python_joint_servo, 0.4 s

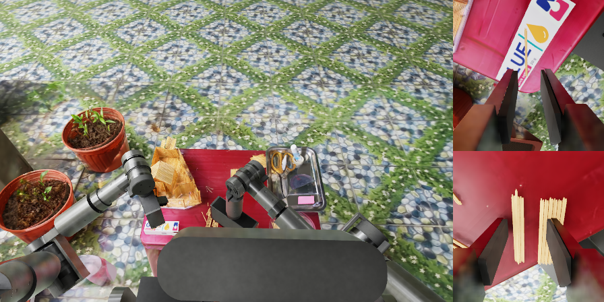R joints 148 -109 -134 -50 28 102 82, 416 22 15, 1 1 -100, -59 -81 -1, 28. L joints -120 -77 142 -110 -34 116 -2, 435 278 94, 0 1 -100, -87 -49 -1, 16. Camera -37 25 987, 65 2 -76, 3 -100 0
right.servo_j([2.578, -1.896, -2.339, -0.865, 0.492, 1.785, 1.439])
right.gripper.move(0.028)
left.servo_j([-2.089, -1.352, 2.481, -1.925, -0.591, 2.030, -0.028])
left.gripper.move(0.016)

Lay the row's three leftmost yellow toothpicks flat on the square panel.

right.servo_j([2.581, -1.896, -2.336, -0.874, 0.493, 1.798, 1.441])
right.gripper.move(0.027)
left.servo_j([-2.082, -1.349, 2.480, -1.925, -0.590, 2.026, -0.026])
